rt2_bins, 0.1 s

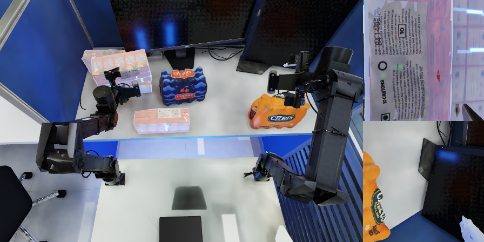R 252 -344 309, 70 0 -72, 72 1 70, 88. L 390 280 173, 98 -10 -16, -16 -4 -99, 86. Camera -181 38 828, 47 -2 -88, -3 -100 1

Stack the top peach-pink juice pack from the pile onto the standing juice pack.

0 128 128 128 128 128 128 0 133 127 128 129 124 128 1
